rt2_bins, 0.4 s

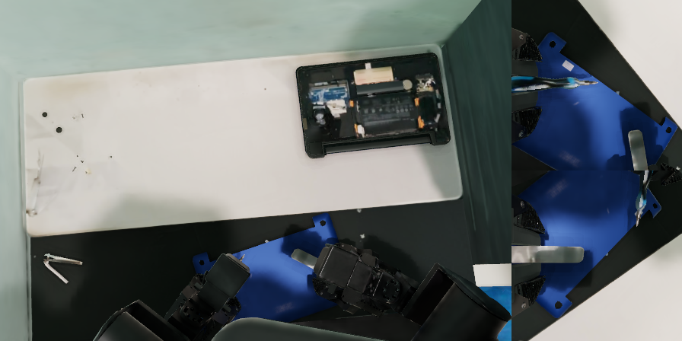R 181 -85 55, 23 39 -89, 87 -49 0, 19. L 155 103 59, 23 -20 -95, -66 -75 0, 17. Camera 186 35 1186, 15 -1 -99, -8 -100 0

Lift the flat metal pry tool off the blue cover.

0 124 49 126 129 130 53 234 143 202 125 126 127 208 246
